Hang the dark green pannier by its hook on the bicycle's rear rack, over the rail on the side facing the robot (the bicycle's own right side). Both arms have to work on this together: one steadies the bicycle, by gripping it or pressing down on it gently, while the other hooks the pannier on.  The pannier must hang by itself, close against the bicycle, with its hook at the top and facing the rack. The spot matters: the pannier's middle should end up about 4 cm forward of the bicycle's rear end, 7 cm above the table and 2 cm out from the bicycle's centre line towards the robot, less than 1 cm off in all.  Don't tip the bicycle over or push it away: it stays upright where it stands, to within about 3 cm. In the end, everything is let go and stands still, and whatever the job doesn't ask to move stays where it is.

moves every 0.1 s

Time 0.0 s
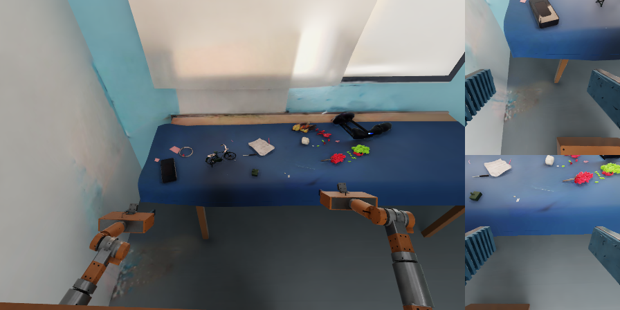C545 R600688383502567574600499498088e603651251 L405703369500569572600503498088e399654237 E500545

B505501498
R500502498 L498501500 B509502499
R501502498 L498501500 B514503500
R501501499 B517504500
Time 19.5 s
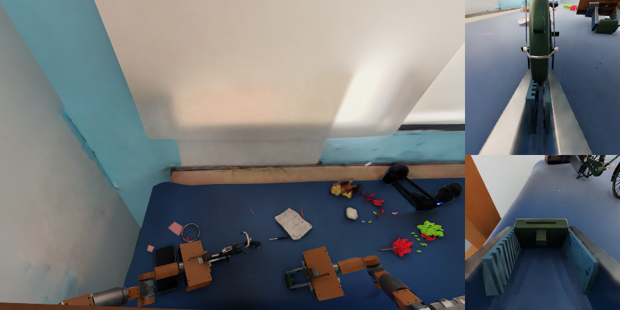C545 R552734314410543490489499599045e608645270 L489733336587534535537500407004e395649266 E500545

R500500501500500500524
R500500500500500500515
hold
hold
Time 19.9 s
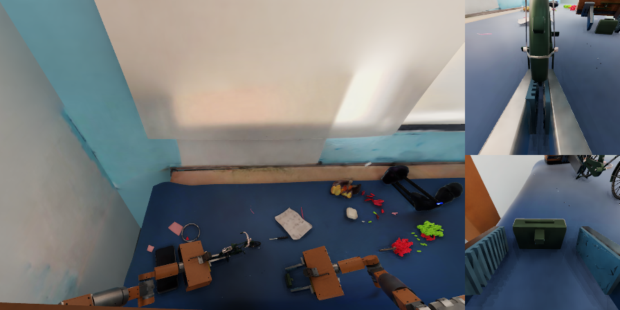C545 R552734315410543490489499599064e608645268 L489733336587534535537500407004e395649266 E500545

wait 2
R500497500500503494500
R499494500500506487500
R498489499502509482508
R501492493499512479508
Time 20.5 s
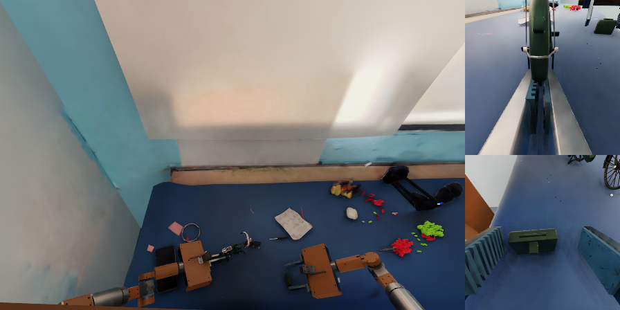C545 R551731316421562500501501600070e615650248 L489733336587534535537500407004e395649266 E500545

R499490496498517479506
R499491497498523479500
R499493498496528481500
R499495497495532483500
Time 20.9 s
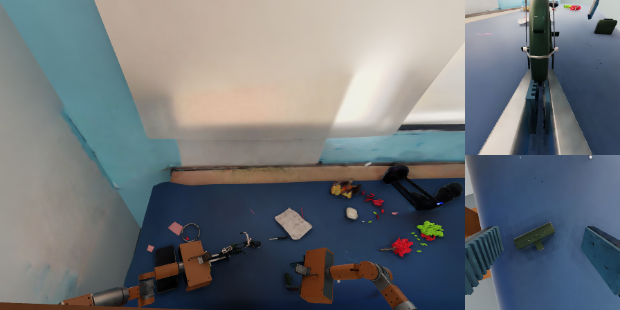C545 R553729316449584521540502592074e616651230 L489733336587534535537500407004e395649266 E500545

R499496498492535486500
R496495499491537487500
R495498498490537490500
R493497499490537493500
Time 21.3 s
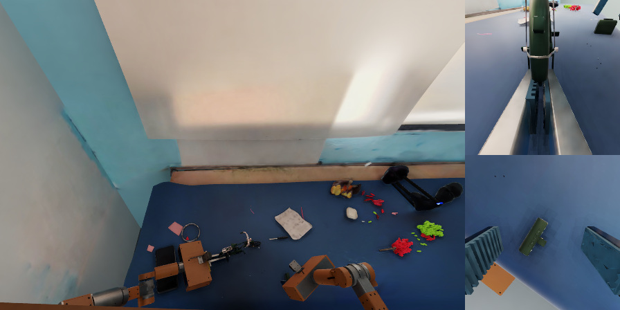C545 R553728316481594527583501555074e598653223 L489733336587534535537500407004e395649266 E500545

R492496500494538496500
R493497500497540498500
R494500498499540500500
R494500499502540501500
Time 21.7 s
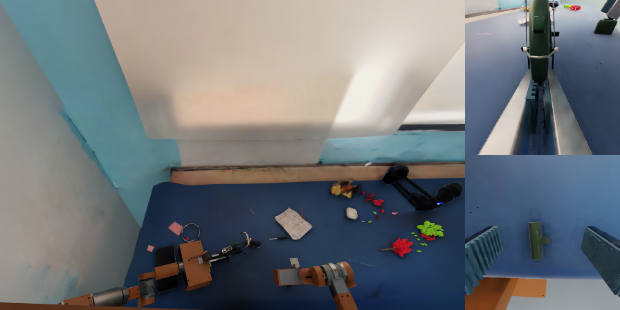C545 R553727316500596529600499505074e577653220 L489733336587534535537500407004e395649266 E500545

R495501498503541501500
R494501498503540500500
R494501497503541499500
R495501498503541499500
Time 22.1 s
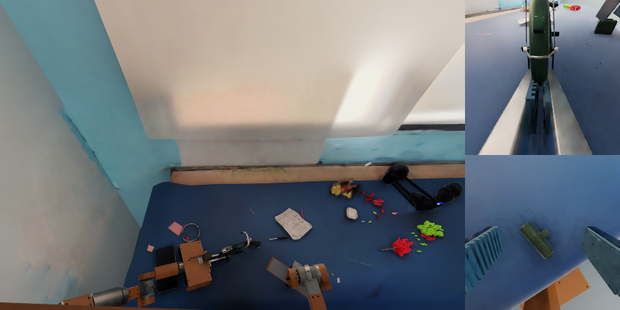C545 R553728315522594526578499437074e553646220 L489733336587534535537500407004e395649266 E500545

R494504498503539497500
R494505500504538495500
R493508501506534492495
R494510501505530488495e490495542
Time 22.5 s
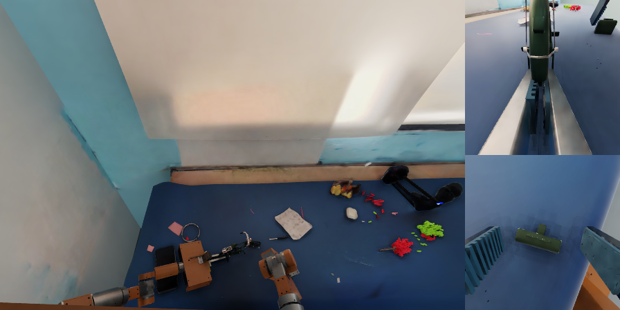C545 R551731314544589514532499405071e540641232 L489733336587534535537500407004e395649266 E500545

R494510501504523489490e499498544
R497508505504516489492
R498505502502507494500
hold
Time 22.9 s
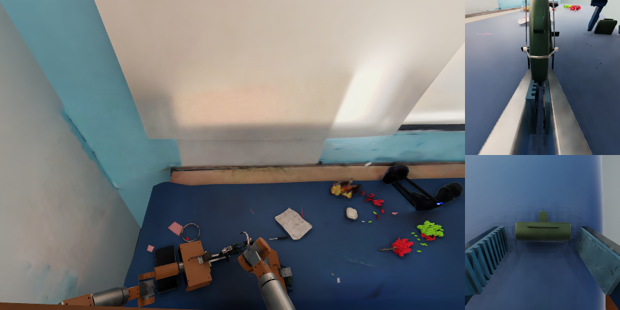C545 R550734315556582507512501401064e540639246 L489733336587534535537500407004e395649266 E500545

hold
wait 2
R500500500500500500495
R500500500500500500495
R500500500500500500490
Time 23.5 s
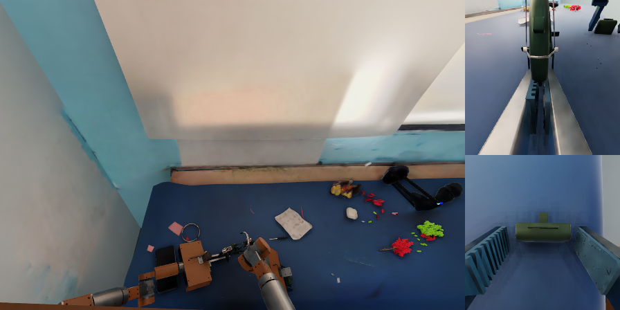C545 R550734315557582508512501401058e540639246 L489733336587534535537500407004e395649266 E500545

R500500500500500500490
R500500500500500500490
R500500500500500500490
R500500500500500500490
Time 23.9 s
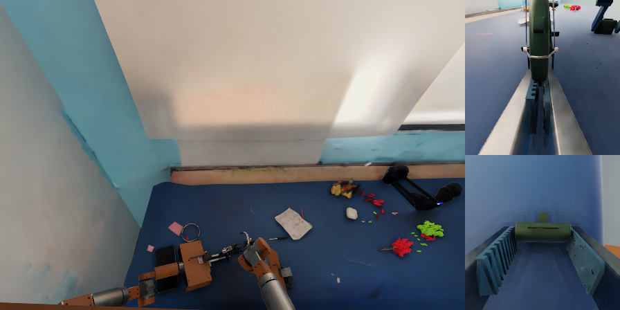C545 R550734315557582507512501401045e540639246 L489733336587534535537500407004e395649266 E500545

R500500500500500500490
R500500500500500500490
R500500500500500500490
R500500500500500500495
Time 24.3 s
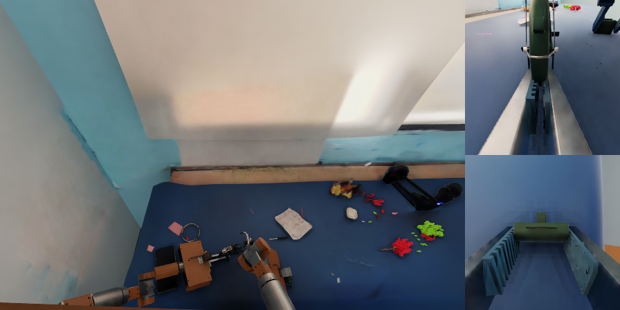C545 R550734315557582507512501401041e540639245 L489733336587534535537500407004e395649266 E500545

R500500500500500500495
R498493500500493500495
R496486500500485500505
R492484497500477500500
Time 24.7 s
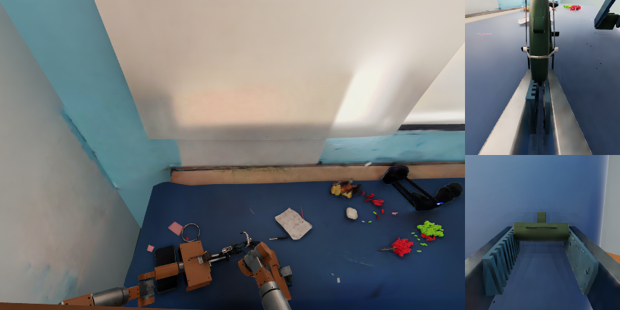C545 R549730315555582517529500404041e540640237 L489733336587534535537500407004e395649266 E500545

R489483495500472500500
R486484492500467500500e523510446
R485486491500463500500e535512447
R486487490500460499500
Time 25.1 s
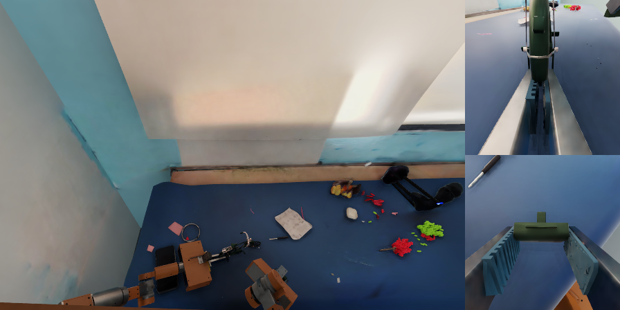C545 R541723314538582542574501433041e549644216 L489733336587534535537500407004e395649266 E500545

R486488490500461499500
R481490492500463499500
R477490497500463499500
R470492505500464500500
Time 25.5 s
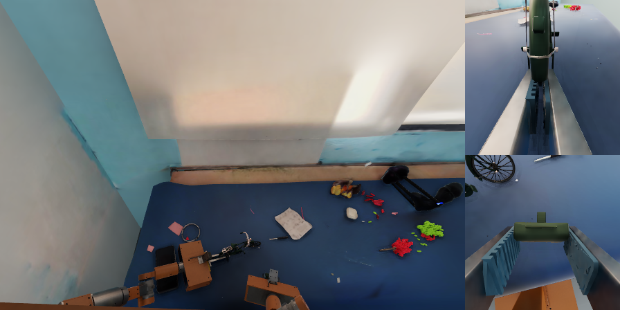C545 R532719311512583555597500478041e564647204 L489733336587534535537500407004e395649266 E500545

R464495511500467500500
R462498515501471499500
R457498519501473500500
R462499518501480499500
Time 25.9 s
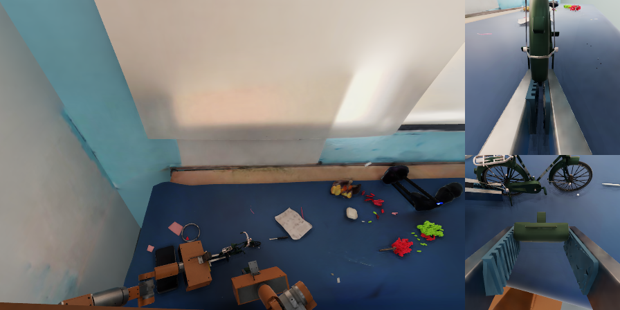C545 R513717319484582555596501527041e575653217 L489733336587534535537500407004e395649266 E500545

R465499517501486499500
R470501512500492500500
R475499510
R479500506
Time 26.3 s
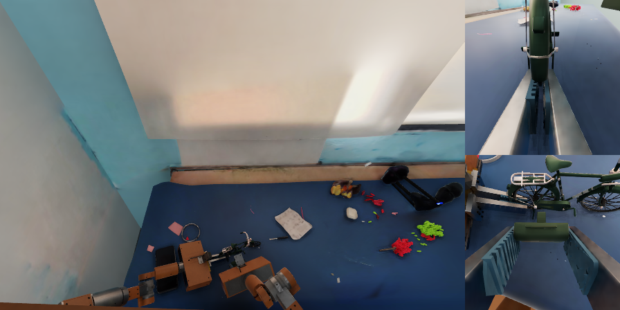C545 R501717323479582553593500537041e572653227 L489733336587534535537500407004e395649266 E500545

R483500505
R492500503
R498499501
hold
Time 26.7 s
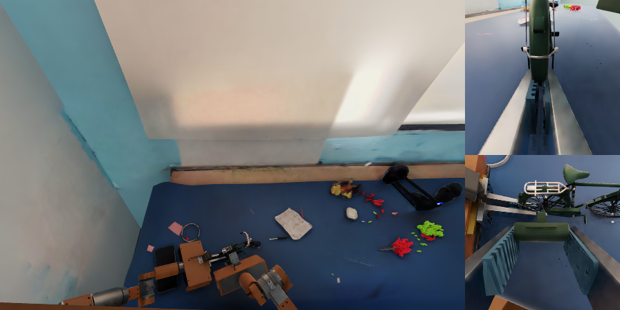C545 R498717324479582553593500537041e569653229 L489733336587534535537500407004e395649266 E500545

hold
R497502507500499500500
R495503515500497500500
R495502517
R495502517
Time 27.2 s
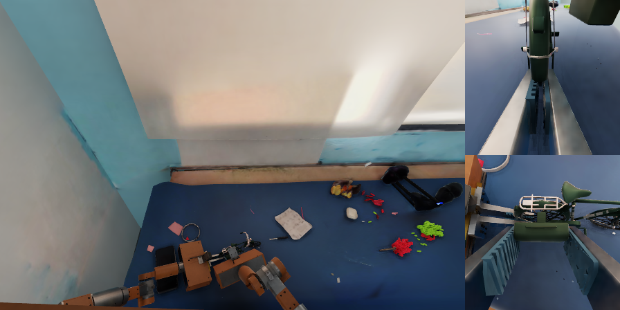C545 R497718329478582553592500539041e568653234 L489733336587534535537500407004e395649266 E500545

R496502511
R498502506
R499501502
hold
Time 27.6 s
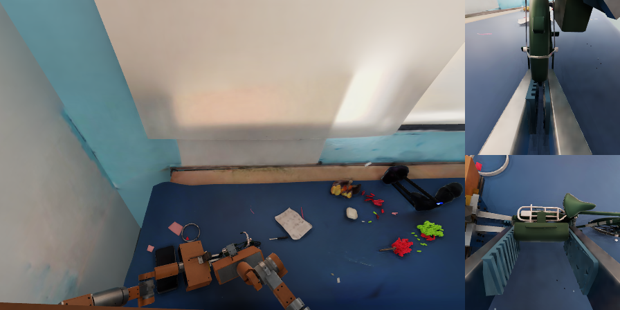C545 R496719332478582553592500540041e567652237 L489733336587534535537500407004e395649266 E500545

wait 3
R500501500
R500502499
R500502499
R500502500
R500503500
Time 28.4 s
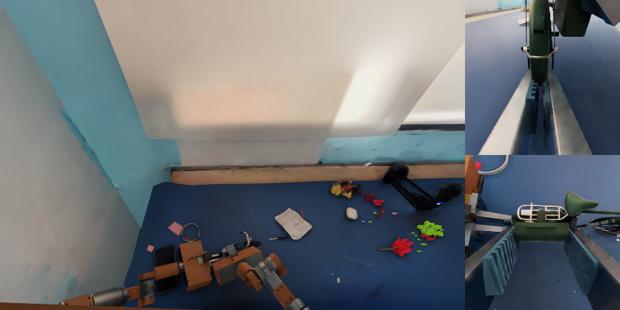C545 R496720332477582553592500539041e567652237 L489733336587534535537500407004e395649266 E500545

R500503500
R500503500
R500503500
hold
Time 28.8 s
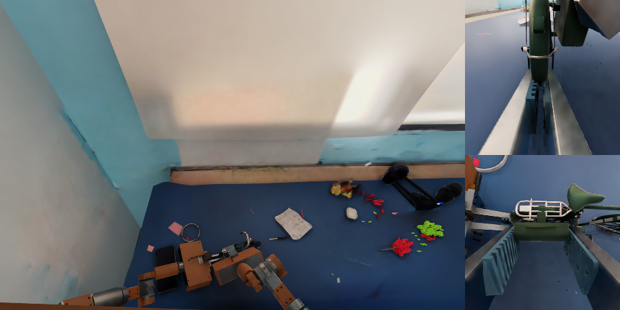C545 R496721332477582552592500539041e567652237 L489733336587534535537500407004e395649266 E500545

hold
hold
hold
R500500500500499500516
R500500500500499500516
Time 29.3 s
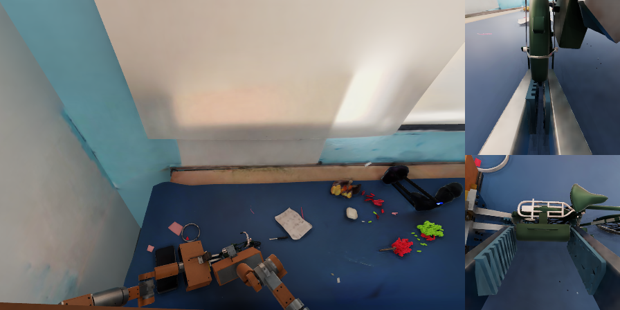C545 R495721332477582552592500540048e567652237 L489733336587534535537500407004e395649266 E500545

R500500500500500500509
hold
hold
hold
R502496497 L500500500500500500526
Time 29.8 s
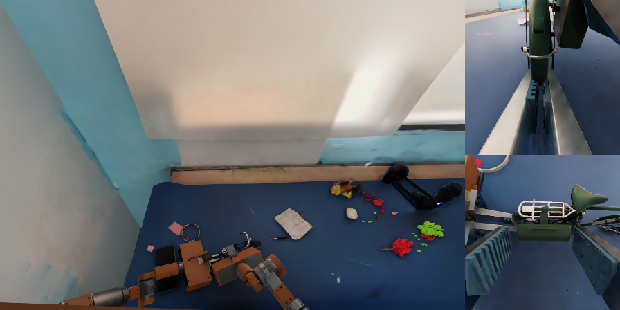C545 R495721332477582552592500540056e567652237 L489733336587534535537500407008e395649266 E500545

R503492493 L500501500500500500526
R505488489 L500500500500500500518
R506484486 L500500500500500500506
R507483484 L494499497
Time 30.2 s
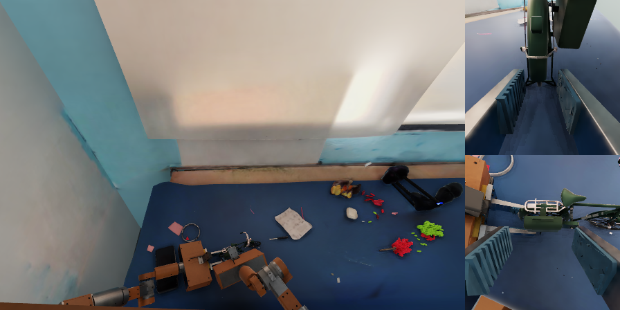C545 R497715327477582553592501540056e569653232 L490733336587534535537500407029e394649265 E500545

R508483483 L488497495
R507485485 L483492493
R506487488 L480488491
R503493493 L479485490
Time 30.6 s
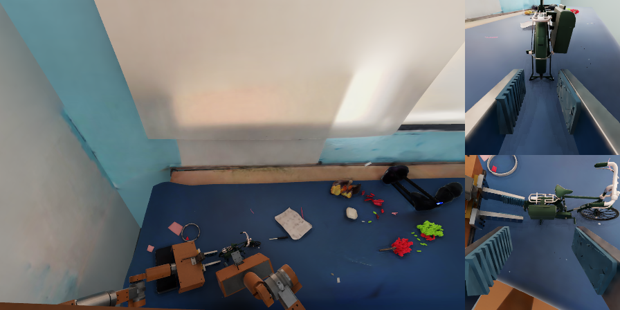C545 R500709322477582553592501540056e572653226 L484729334587533535537500407029e387649262 E500545

R500499498 L479483490
R500500500 L484484493
L486486494e481496487
L493492496e492499491
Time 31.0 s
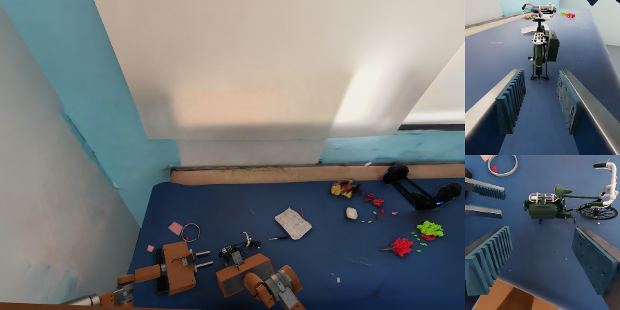C545 R500708321477582553592501540056e572653226 L477722330588534534537500407029e375647257 E500545

L499498499
hold
hold
hold
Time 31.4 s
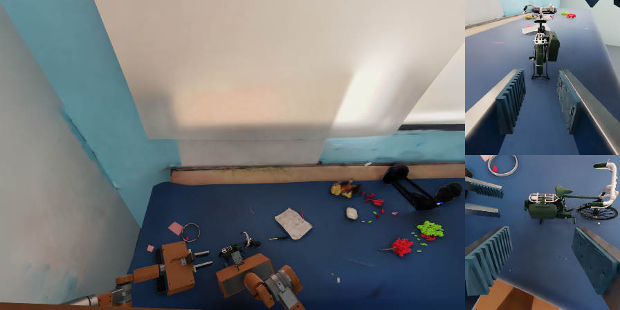C545 R500708321477582553592501540056e572653226 L476722330588534535537500407029e375647256 E500545

hold
hold
hold
hold
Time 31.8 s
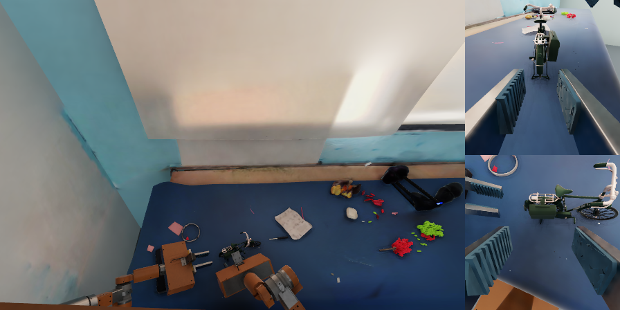C545 R500708321477582553592501540056e572653226 L476722330588534535537500407029e375647256 E500545

hold
hold
hold
hold
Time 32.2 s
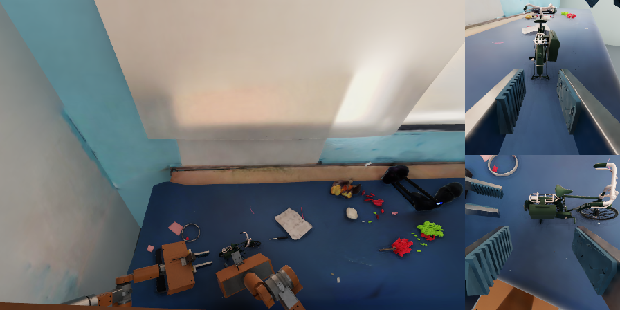C545 R500708321477582553592501540056e572653226 L476722330588534535537500407029e375647256 E500545

done
